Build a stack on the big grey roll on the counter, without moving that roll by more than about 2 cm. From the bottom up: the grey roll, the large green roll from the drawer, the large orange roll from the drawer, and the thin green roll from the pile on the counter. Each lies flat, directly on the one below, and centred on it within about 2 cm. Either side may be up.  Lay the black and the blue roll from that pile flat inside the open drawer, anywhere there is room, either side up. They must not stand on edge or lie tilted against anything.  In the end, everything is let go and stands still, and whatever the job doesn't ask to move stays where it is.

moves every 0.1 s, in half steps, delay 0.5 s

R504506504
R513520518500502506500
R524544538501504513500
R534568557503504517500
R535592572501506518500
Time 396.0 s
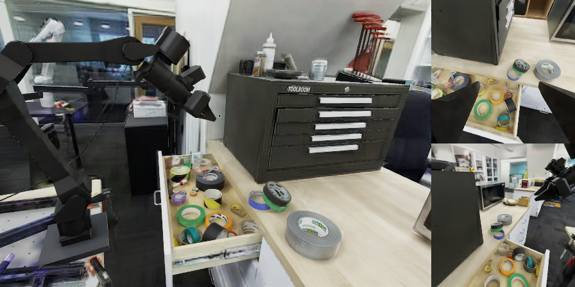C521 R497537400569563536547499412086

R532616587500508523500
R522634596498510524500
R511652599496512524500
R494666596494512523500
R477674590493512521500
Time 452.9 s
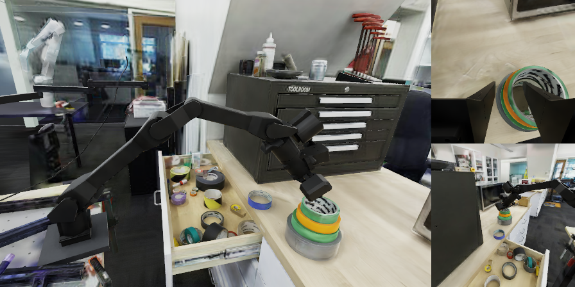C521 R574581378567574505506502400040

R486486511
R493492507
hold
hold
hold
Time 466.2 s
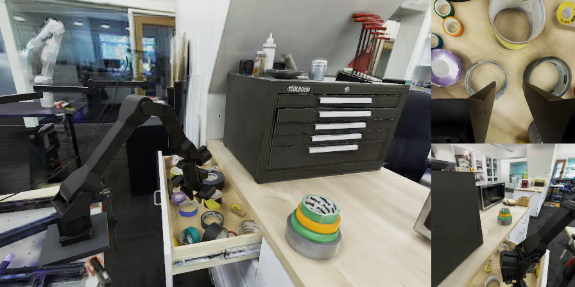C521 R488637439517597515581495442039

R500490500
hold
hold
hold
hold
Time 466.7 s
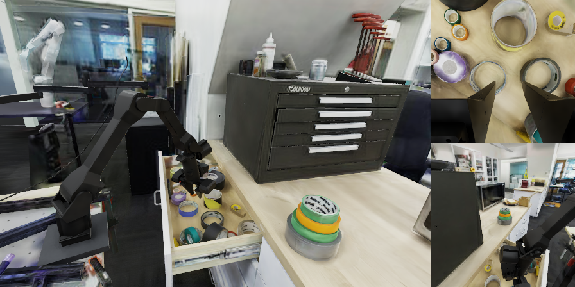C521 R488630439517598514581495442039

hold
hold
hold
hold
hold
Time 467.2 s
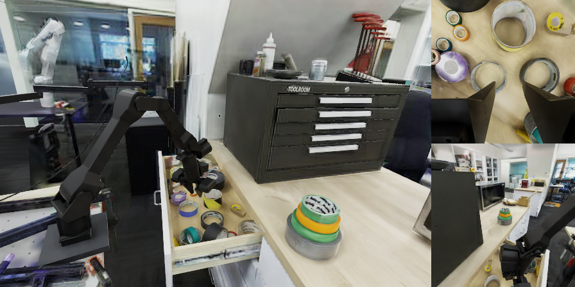C521 R488630439517598514581495442039

hold
hold
hold
hold
hold
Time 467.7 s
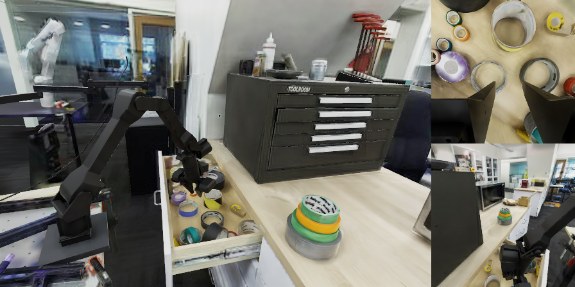C521 R488630439517597515581495442039

done
